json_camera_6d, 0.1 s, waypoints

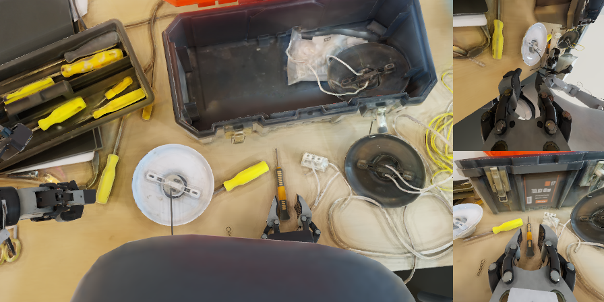R 104 85 980, -9 -95 30, 100 -9 2, 33. L -225 74 887, 72 -4 69, 66 -26 -70, 25. Camera 1027, 0 -17 -99
{"right": {"position": [0.104, 0.085, 0.980], "rotation": [-0.013, -0.296, -0.955, 0.996, -0.091, 0.015], "gripper": 0.033}, "left": {"position": [-0.225, 0.074, 0.887], "rotation": [-0.208, -0.964, 0.166, 0.661, -0.263, -0.702], "gripper": 0.025}}

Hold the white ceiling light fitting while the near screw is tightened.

{"right": {"position": [0.103, 0.085, 0.960], "rotation": [-0.016, -0.307, -0.952, 0.995, -0.102, 0.017], "gripper": 0.033}, "left": {"position": [-0.225, 0.074, 0.887], "rotation": [-0.201, -0.965, 0.166, 0.661, -0.259, -0.704], "gripper": 0.025}}
